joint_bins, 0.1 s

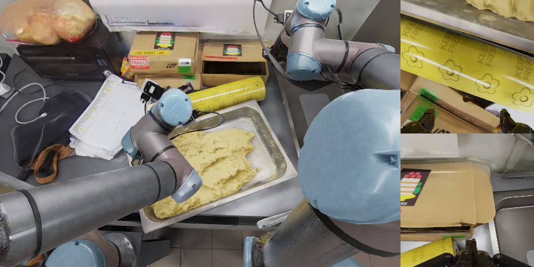R joints 82 -72 102 -140 -87 175, 667 -232 175, 34 1 -94, -2 -100 -1, 0. L joints 41 -84 134 -160 -52 -78, 531 139 146, 65 20 -73, -52 82 -23, 86. Camera 81 2 769, 43 4 -90, 4 -100 -3

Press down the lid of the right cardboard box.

129 130 125 129 128 129 2 130 128 130 125 128 130 250
